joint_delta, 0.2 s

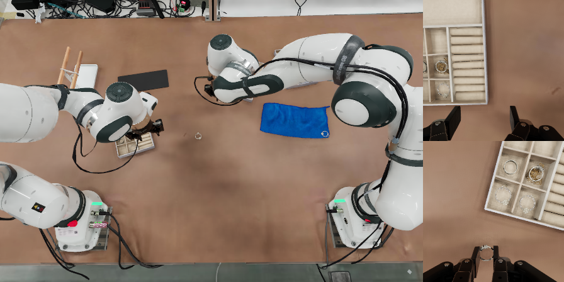R joints 39 40 10 -95 -11 135 60, 462 -21 52, 1 -1 -100, -9 -100 1, 21. L joints -27 -9 -18 -162 0 155 -61, 268 269 95, 3 1 -100, 28 -96 0, 68. Camera -113 14 1035, 35 1 -93, -1 -100 -1

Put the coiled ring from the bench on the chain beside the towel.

R447444513438517505431479 L490644472637563479410501
